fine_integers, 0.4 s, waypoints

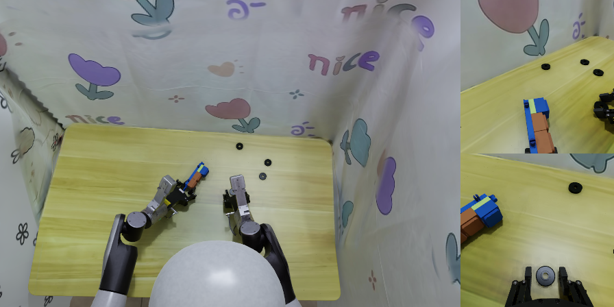R 437 -39 15, 74 20 -64, 25 -97 -1, 38. L 451 121 20, 67 -55 -50, -64 -77 0, 28. Camera 68 -18 1248, 39 0 -92, 2 -100 1
43743,-3929,1537,-27237,-3461,-12704,3787,45116,12091,1984,23121,-8359,13389,2829

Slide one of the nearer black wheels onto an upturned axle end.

43815,-4059,1457,-27244,-3576,-12762,1405,45122,12101,1992,23120,-8359,13390,1546
